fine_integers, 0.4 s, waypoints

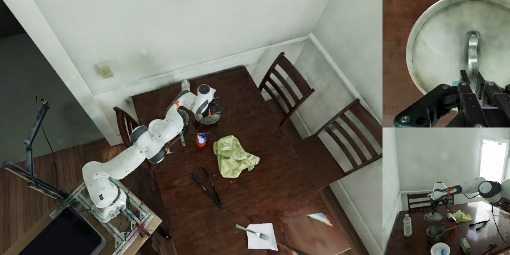R 842 -72 138, 21 3 -98, -85 50 -17, 14. Camera 60 -588 1692, 34 29 -89, 64 -76 0
84211,-7208,13755,-14731,25466,-1233,1372

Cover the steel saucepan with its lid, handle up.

83024,-6531,14805,-15108,25405,-652,44
